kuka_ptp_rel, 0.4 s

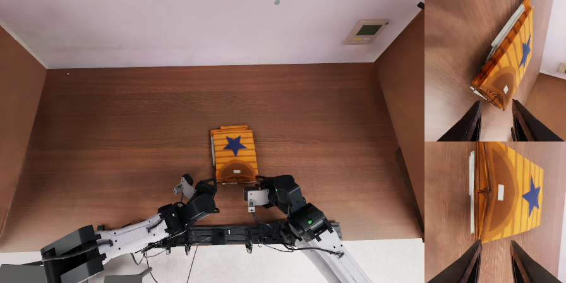R joints 27 27 15 -35 -2 -72, 176 -147 92, 59 36 -72, 76 4 64, 31. L joints -67 65 15 9 -25 -115, 176 18 79, 66 -47 -59, 53 -27 80, 32. Camera 27 30 901, 36 -2 -93, -3 -100 1

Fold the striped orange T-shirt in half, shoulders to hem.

R: PTP_REL {A1 -15.99, A2 3.35, A3 10.07, A4 -7.73, A5 -0.35, A6 -5.75}
R: GRIP(31.9)
L: PTP_REL {A1 18.12, A2 -18.98, A3 8.44, A4 -30.55, A5 13.49, A6 13.97}
L: GRIP(32.2)
